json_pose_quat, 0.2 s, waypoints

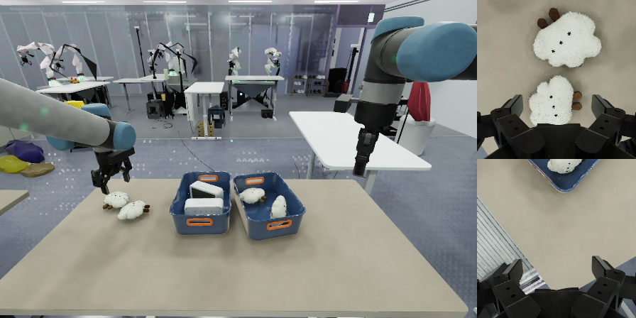R 397 -332 307, 0 0 -100, 85 -53 0, 85. L 623 419 100, 0 0 -100, -92 38 0, 85. Camera -78 -36 558, 90 0 -44, 0 -100 0
{"right": {"position": [0.397, -0.332, 0.307], "rotation": [0.001, -0.873, -0.487, -0.001], "gripper": 0.085}, "left": {"position": [0.623, 0.419, 0.100], "rotation": [0.003, -0.556, 0.831, 0.001], "gripper": 0.085}}

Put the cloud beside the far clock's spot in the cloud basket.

{"right": {"position": [0.397, -0.332, 0.306], "rotation": [0.002, -0.875, -0.485, 0.000]}, "left": {"position": [0.621, 0.419, 0.067], "rotation": [0.002, -0.557, 0.830, 0.003]}}
